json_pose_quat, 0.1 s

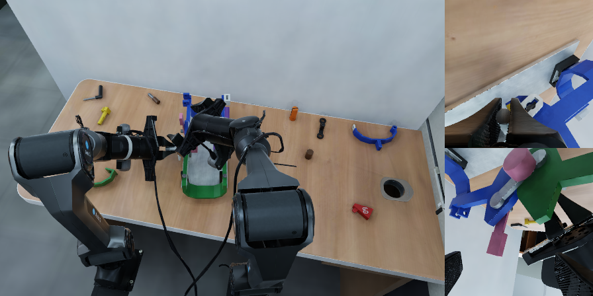R 312 70 163, 43 72 -55, -90 40 -18, 90. L 305 115 57, 55 -51 -66, 81 16 56, 11. Camera -178 -117 807, 56 11 -82, 20 -98 1
{"right": {"position": [0.312, 0.070, 0.163], "rotation": [0.436, -0.514, 0.714, 0.190], "gripper": 0.090}, "left": {"position": [0.305, 0.115, 0.057], "rotation": [0.414, 0.648, 0.640, 0.019], "gripper": 0.011}}

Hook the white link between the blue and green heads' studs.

{"right": {"position": [0.313, 0.070, 0.163], "gripper": 0.091}, "left": {"position": [0.306, 0.111, 0.057], "rotation": [0.414, 0.647, 0.640, 0.019], "gripper": 0.000}}
